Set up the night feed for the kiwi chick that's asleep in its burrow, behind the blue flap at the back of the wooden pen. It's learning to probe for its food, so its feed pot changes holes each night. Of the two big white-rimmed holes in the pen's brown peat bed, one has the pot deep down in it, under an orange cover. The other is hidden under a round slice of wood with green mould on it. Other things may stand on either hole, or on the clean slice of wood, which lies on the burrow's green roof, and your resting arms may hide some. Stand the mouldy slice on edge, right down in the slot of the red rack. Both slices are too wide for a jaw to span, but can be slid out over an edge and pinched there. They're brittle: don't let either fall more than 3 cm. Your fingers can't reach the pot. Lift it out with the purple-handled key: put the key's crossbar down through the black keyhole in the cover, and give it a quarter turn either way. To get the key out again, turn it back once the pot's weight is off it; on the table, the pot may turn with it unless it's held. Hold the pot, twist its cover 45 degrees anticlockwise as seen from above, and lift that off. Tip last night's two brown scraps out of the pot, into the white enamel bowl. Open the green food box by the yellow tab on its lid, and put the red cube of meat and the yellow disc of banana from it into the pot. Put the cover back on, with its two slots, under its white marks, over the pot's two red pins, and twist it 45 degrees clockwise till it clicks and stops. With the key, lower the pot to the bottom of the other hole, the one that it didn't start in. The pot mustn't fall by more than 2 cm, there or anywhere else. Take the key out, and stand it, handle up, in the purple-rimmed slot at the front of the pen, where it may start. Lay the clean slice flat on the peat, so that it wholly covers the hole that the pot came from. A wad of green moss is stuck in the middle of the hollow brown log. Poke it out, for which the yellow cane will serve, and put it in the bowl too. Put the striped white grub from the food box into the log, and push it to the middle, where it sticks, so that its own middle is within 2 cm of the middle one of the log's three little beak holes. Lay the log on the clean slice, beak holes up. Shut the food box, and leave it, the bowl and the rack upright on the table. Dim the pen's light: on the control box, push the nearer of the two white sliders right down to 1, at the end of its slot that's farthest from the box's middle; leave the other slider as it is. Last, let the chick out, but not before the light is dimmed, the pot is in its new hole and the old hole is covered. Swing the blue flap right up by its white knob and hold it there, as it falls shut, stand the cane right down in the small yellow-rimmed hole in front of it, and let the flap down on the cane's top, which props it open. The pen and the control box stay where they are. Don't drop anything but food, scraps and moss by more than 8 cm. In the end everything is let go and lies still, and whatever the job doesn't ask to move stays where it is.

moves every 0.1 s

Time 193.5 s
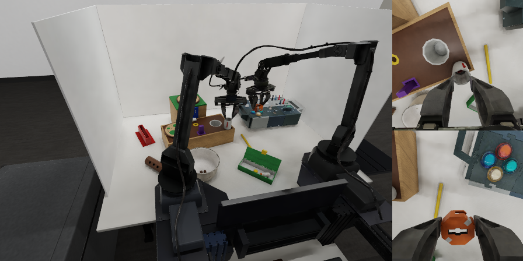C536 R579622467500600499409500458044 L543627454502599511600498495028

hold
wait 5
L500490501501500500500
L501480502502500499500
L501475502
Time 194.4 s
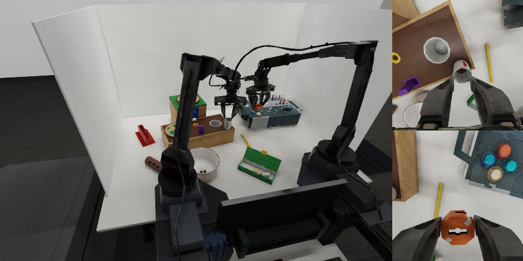C536 R579622467500600499409500458044 L542626453501599510600499495028

L502470504503500498500
L505479491502502499505
L508488479501505500505
L510496469499507500500
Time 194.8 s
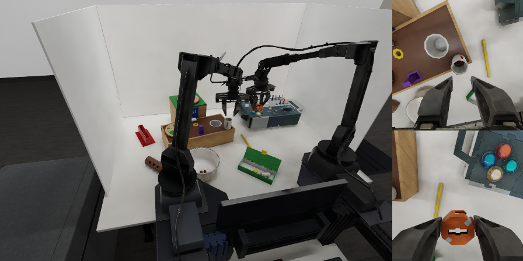C536 R579622467500600499409500458044 L544621449502599511600499492032

L510500467499507500500
L511499465499508500500
L514497462500509499500
L514497465501509499500
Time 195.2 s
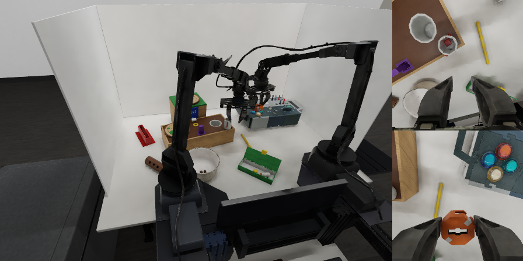C536 R579622467500600499409500458044 L548622436502600509598500482032

L514500465501509499500
L513504465500509500500
L513506465500508500500
L513509465500508499500
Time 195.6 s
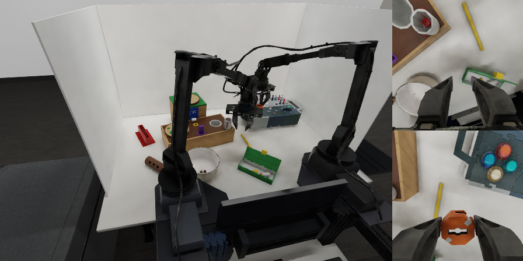C536 R579622467500600499409500458044 L553625424503600508596500472032

L512513465500509499500
L511515466499509500500
L511518467499509500500
L510522468499508500500
